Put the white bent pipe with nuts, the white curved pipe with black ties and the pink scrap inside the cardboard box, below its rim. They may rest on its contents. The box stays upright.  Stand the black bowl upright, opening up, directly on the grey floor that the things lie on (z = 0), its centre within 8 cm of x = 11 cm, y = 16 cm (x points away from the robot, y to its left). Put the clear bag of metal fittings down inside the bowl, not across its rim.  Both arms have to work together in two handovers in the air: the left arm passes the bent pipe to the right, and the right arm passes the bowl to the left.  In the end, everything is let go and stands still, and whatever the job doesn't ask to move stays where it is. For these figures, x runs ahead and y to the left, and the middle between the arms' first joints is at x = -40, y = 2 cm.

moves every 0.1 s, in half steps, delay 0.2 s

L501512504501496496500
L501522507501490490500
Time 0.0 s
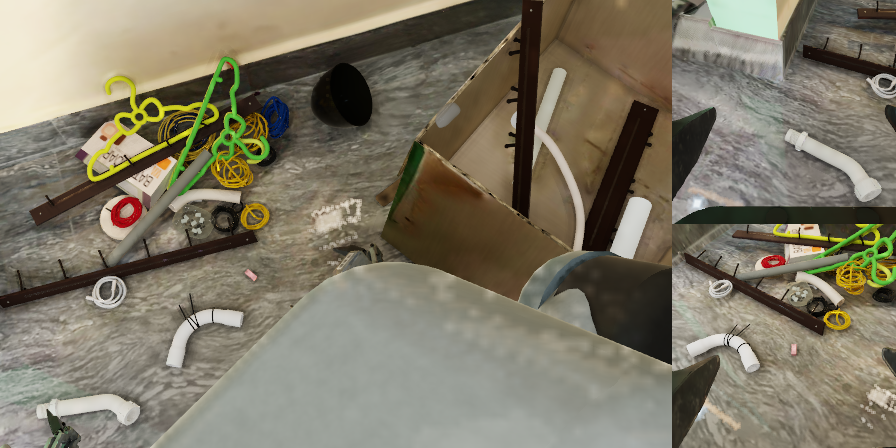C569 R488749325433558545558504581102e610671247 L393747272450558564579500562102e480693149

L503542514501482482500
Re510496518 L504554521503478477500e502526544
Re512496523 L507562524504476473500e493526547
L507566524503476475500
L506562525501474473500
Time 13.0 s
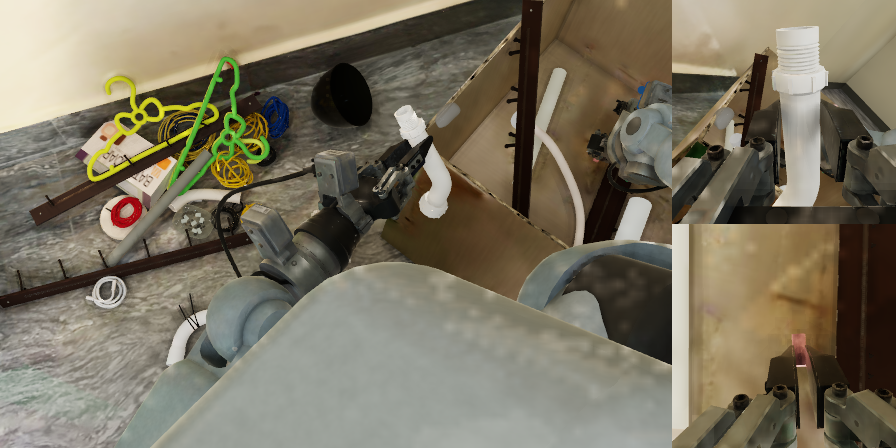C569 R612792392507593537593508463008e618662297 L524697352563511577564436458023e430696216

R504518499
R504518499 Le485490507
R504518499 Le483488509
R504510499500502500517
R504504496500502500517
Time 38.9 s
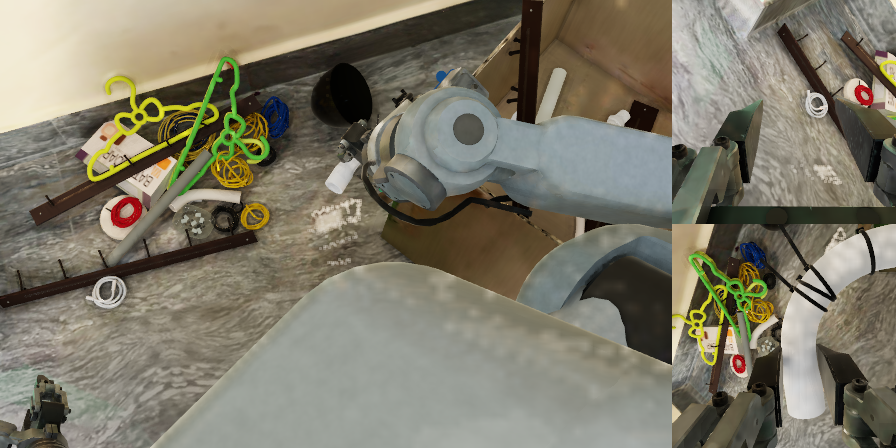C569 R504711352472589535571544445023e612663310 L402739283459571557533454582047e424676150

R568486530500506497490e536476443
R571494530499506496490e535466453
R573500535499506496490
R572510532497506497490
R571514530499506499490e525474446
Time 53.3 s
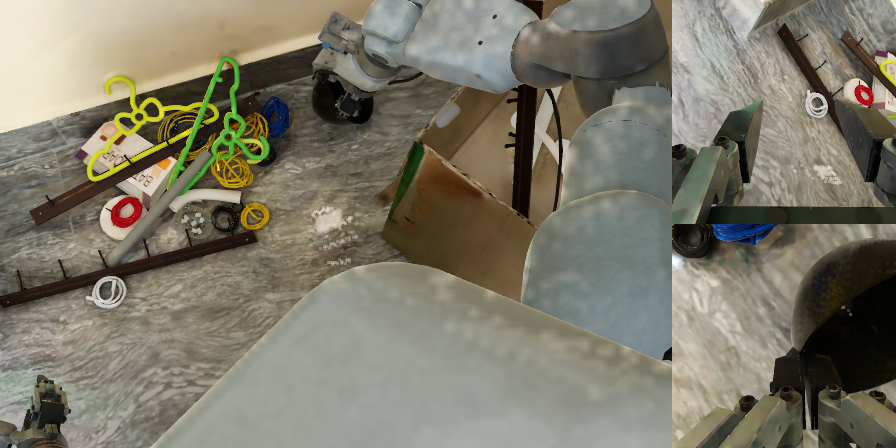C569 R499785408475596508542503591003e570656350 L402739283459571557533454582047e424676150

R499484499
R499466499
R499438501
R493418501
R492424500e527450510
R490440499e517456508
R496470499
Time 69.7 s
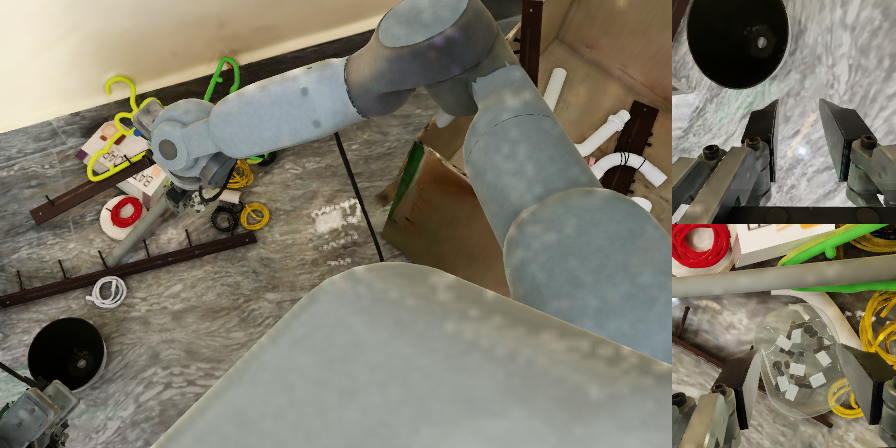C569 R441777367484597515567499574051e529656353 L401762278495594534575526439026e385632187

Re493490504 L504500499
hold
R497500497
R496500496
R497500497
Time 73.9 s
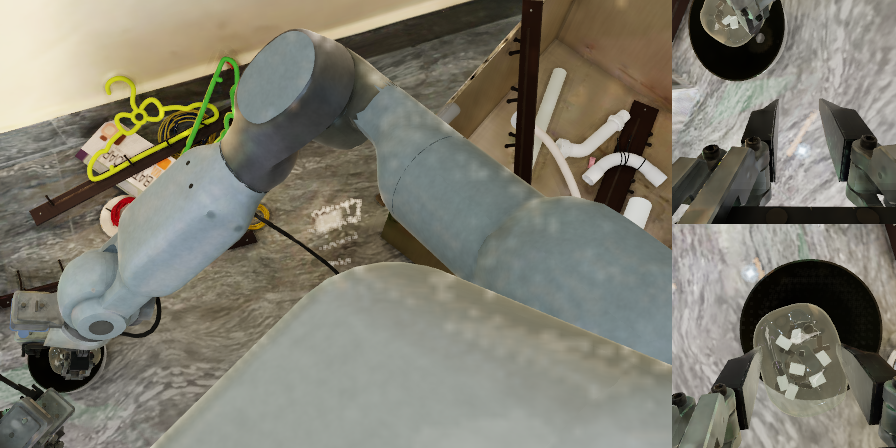C569 R399774302459591495492502600051e496652340 L401761277495594534575526439026e386630185

R500500506
R500502506
R500500506
hold
hold
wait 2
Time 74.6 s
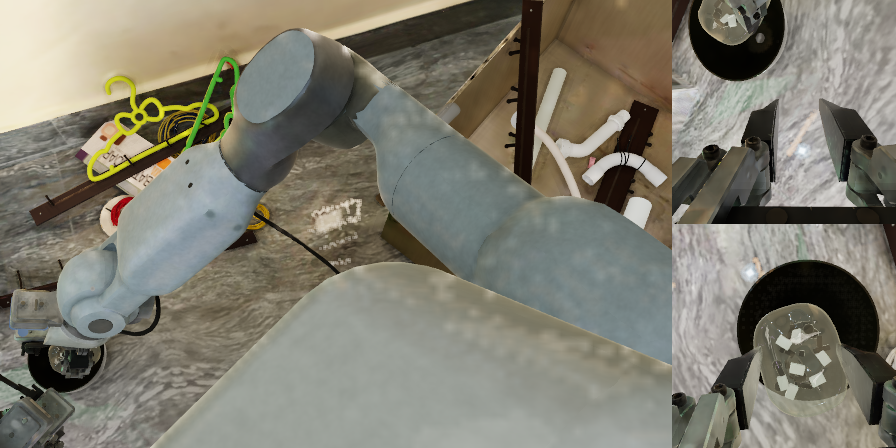C569 R399774303459591495492502600051e495653338 L401761277495594534575526439026e386630185

R490518504
R479534510
R473552507
R472562503
R477556500
R484546502
R486538503e495538468
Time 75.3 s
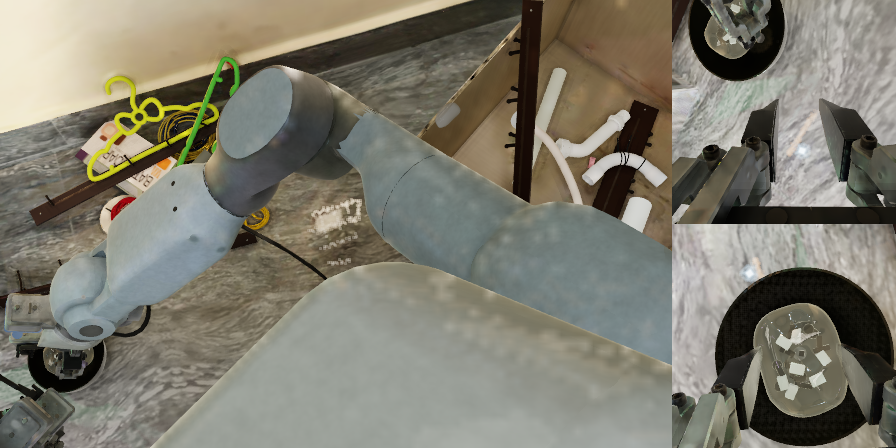C569 R393784303460591495492502600051e491658332 L401761277495594534575526439026e386630185

R486536500e497538466
R493524496500502500514
R497510494500502500507
R499502496500500500505
hold
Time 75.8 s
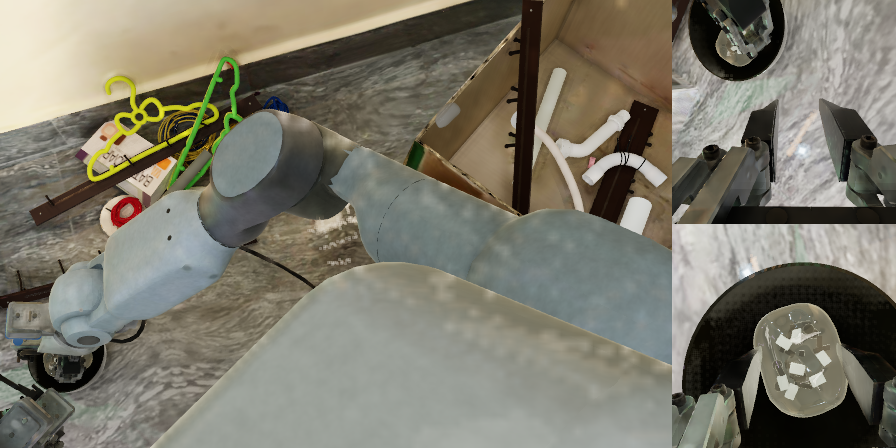C569 R390791304460591496492501600058e489664326 L401761277495594534575526439026e386630185

hold
hold
R508484497
R517466500
R523446503
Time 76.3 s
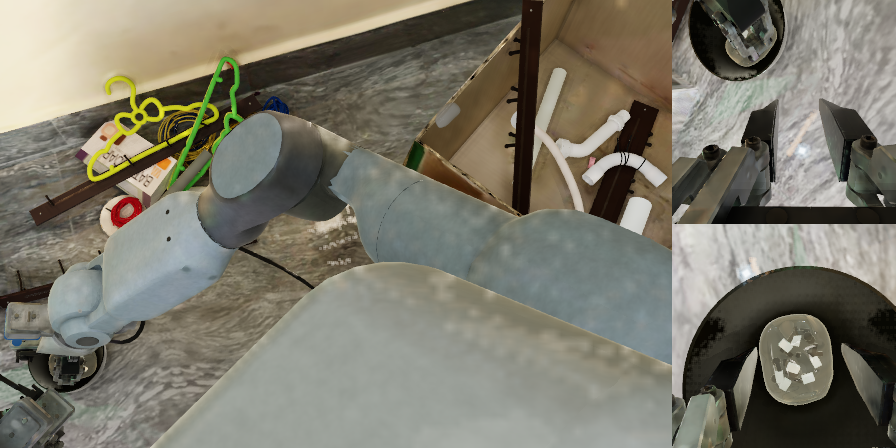C569 R391790303460591496492501600058e490663328 L401761277495594534575526439026e386630185

R524436501
R538422498
R548412499
R561410501
R568414499
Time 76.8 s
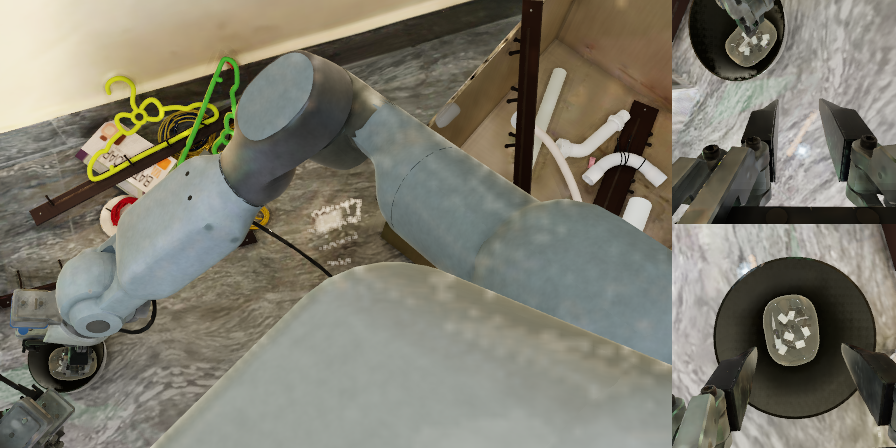C569 R400775306460592497493500600058e498655339 L401761277495594534575526439026e386630185

R558434498
R542450497
R521474496
R507490499e500480506
Re493486501
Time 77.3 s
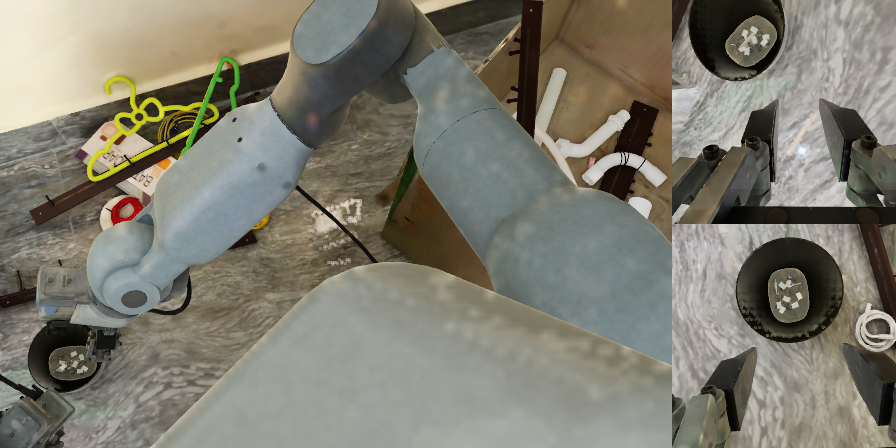C569 R412761307460591496492501600058e509646350 L401761277495594534575526439026e386630185

hold
hold
hold
hold
hold
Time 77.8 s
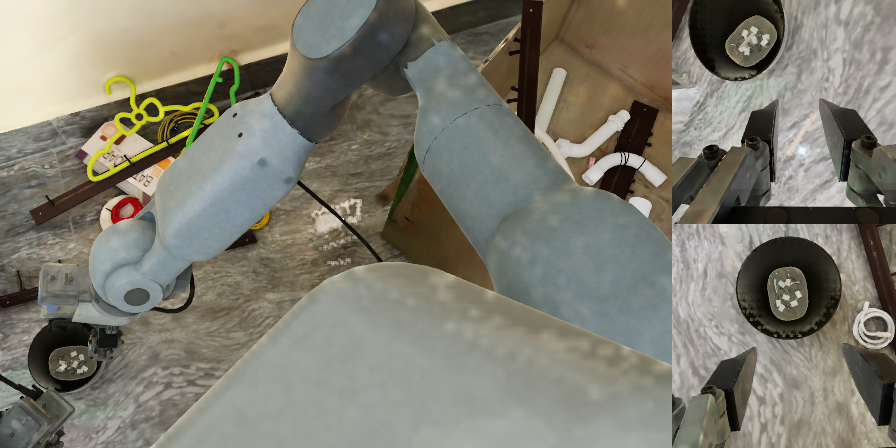C569 R412761307460591496492501600058e509645350 L401761277495594534575526439026e386630185

hold
hold
hold
hold
hold
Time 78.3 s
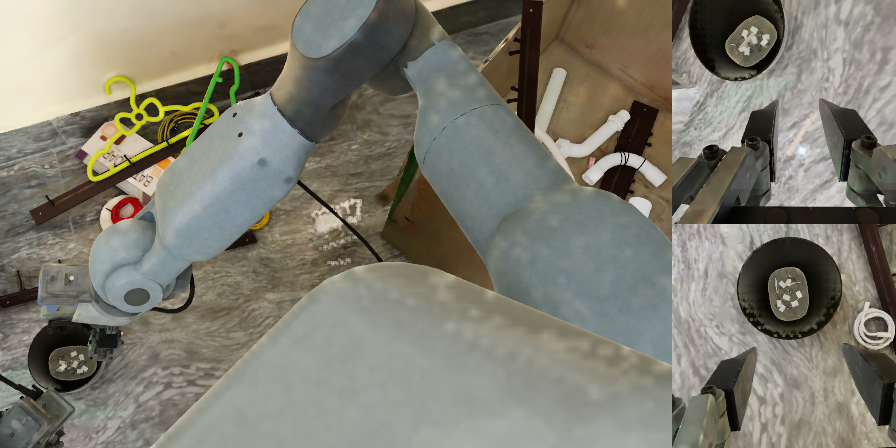C569 R412760307460591496492501600058e509644350 L401761277495594534575526439026e386630185

hold
hold
hold
hold
hold
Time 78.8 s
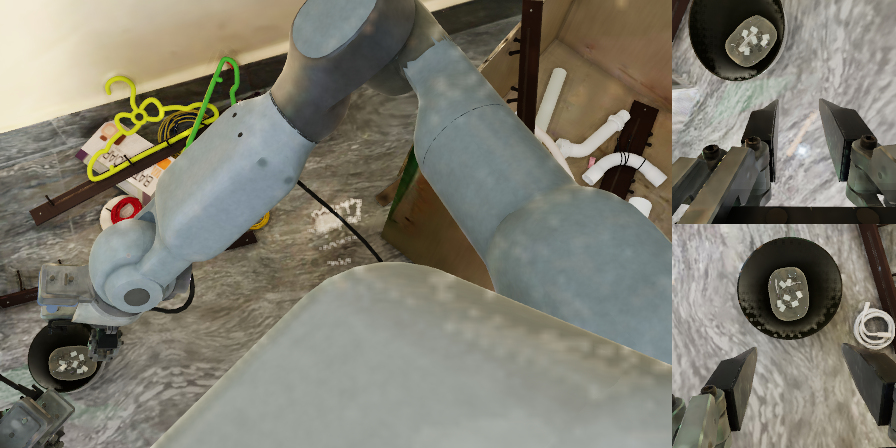C569 R412760307460591496492501600058e509644350 L401761277495594534575526439026e386630185

done
